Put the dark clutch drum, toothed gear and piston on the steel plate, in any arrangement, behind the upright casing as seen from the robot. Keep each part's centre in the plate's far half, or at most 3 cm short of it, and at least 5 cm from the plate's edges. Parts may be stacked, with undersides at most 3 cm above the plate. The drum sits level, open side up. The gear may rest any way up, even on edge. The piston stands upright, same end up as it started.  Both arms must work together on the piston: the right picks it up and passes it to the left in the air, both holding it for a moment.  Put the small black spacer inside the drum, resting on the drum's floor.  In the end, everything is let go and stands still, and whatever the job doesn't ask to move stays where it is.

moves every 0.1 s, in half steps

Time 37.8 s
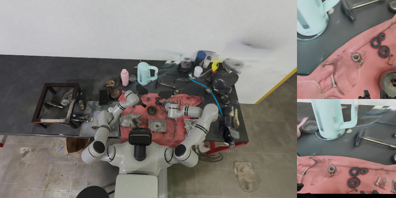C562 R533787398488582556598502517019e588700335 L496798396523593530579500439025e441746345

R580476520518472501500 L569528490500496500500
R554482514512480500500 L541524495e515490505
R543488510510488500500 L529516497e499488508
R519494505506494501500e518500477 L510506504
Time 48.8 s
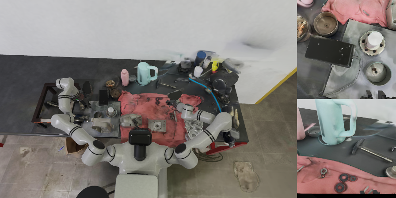C562 R544784401480576561595500531019e600697322 L393779384514599504531500405017e387715332

done
